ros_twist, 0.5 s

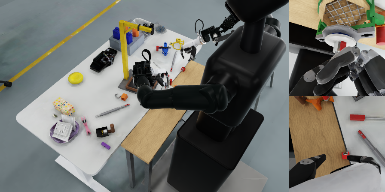R 369 -256 107, -8 49 -87, 97 -18 -19, 40, tips -15 114 193, -15 179 201, -26 128 150, -48 134 143, -69 139 137. L 323 7 131, -76 -24 -60, 40 -90 -15, 19, tips 57 135 191, 60 177 200, 60 135 146, 80 139 136, 101 145 128. Camera -145 775 1143, 40 -48 -78, -77 -64 0

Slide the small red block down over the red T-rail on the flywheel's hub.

right_twist: {linear: {x: 0.005, y: -0.009, z: -0.050}, angular: {x: -0.20, y: -0.13, z: 0.17}}
right_gripper: {position: 0.038}
right_thumb: {thumb_x: 0.000, thumb_y: 0.000, thumb_z: 0.000}
right_index: {index_x: 0.000, index_y: -0.002, index_z: 0.000}
right_middle: {middle_x: 0.000, middle_y: 0.000, middle_z: 0.000}
right_ring: {ring_x: 0.000, ring_y: 0.000, ring_z: 0.000}
right_little: {little_x: 0.000, little_y: 0.000, little_z: 0.000}
left_twist: {linear: {x: 0.000, y: 0.000, z: 0.000}, angular: {x: 0.00, y: 0.00, z: 0.00}}
left_gripper: {position: 0.024}
left_thumb: {thumb_x: 0.000, thumb_y: 0.000, thumb_z: 0.000}
left_index: {index_x: 0.000, index_y: 0.000, index_z: 0.000}
left_middle: {middle_x: 0.000, middle_y: 0.000, middle_z: 0.000}
left_ring: {ring_x: 0.000, ring_y: 0.000, ring_z: 0.000}
left_little: {little_x: 0.000, little_y: 0.000, little_z: 0.000}
